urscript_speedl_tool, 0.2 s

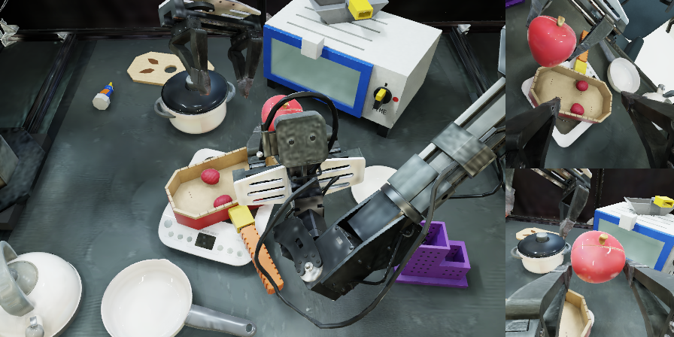R 32 396 395, -13 3 99, 99 -9 13, 53. L -46 371 442, 18 59 -79, -69 -50 -53, 62. Camera 559, -2 77 63, 100 2 0

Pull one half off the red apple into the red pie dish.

speedl(in_tool([0.025, -0.050, 0.008, 0.23, 0.12, 0.02]), a=5) # right
rq_move(93) # right
speedl(in_tool([0.041, -0.018, -0.032, -0.05, 0.24, -0.12]), a=5) # left
rq_move(2) # left
